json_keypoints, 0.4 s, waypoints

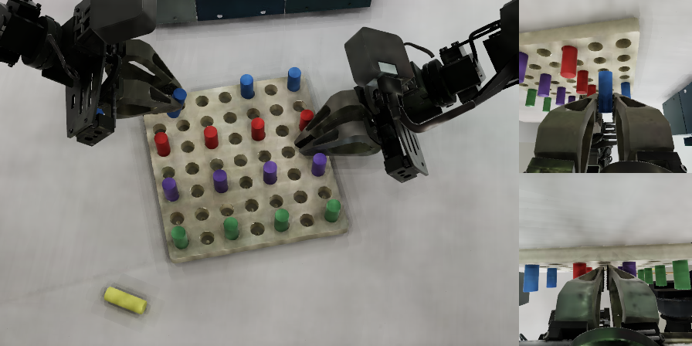R 342 -46 28, -16 82 -55, -98 -17 2, 2. L 377 97 66, 4 -70 -71, 100 5 1, 12. Camera -1 5 702, 42 0 -91, 0 -100 0
{"right": {"points": [361.2, -143.9, 93.9, 353.2, -43.6, 27.6, 331.6, -47.4, 28.1]}, "left": {"points": [371.5, 180.8, 152.1, 392.5, 97.9, 66.4, 360.7, 96.2, 66.1]}}

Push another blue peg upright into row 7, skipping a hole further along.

{"right": {"points": [357.5, -142.8, 84.4, 347.1, -44.6, 15.3, 325.7, -48.8, 16.1]}, "left": {"points": [378.3, 178.4, 144.1, 398.2, 87.6, 67.5, 378.4, 84.9, 68.2]}}
